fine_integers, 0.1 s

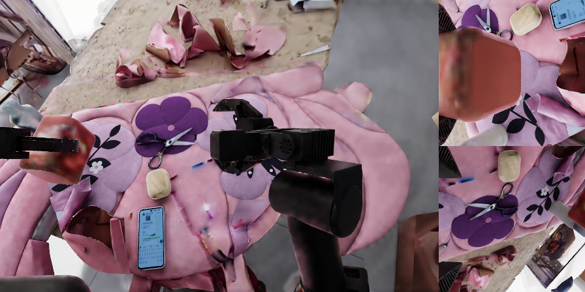R 442 -116 312, 42 69 -60, 83 -1 56, 103. L 396 230 348, 43 -3 -90, 7 100 0, 90. Camera 152 -204 823, 45 13 -88, 6 -99 -11
44169,-11594,31228,-16862,-21231,-13490,10300,39574,23030,34757,911,26971,-228,8995

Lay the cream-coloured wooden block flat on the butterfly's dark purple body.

43478,-4238,30544,-13764,-24875,-12718,10300,39566,23030,34758,908,26970,-230,4904
